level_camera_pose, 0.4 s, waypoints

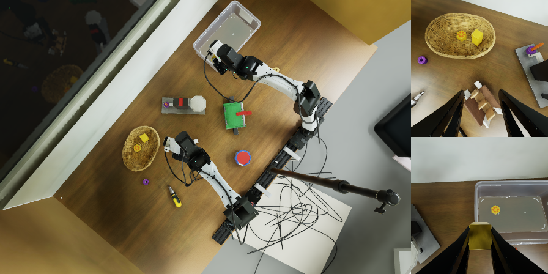R 50 1235 425, -46 77 45, 68 -2 73, 29. L -133 1275 29, -54 82 18, 31 0 95, 53. Camera 1424, 0 100 6, 100 0 0
R512809356454577545568498573029 L467819257446582518531500595053

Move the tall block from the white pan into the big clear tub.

R528807394451572549567496574000 L467819257446582518532500595054
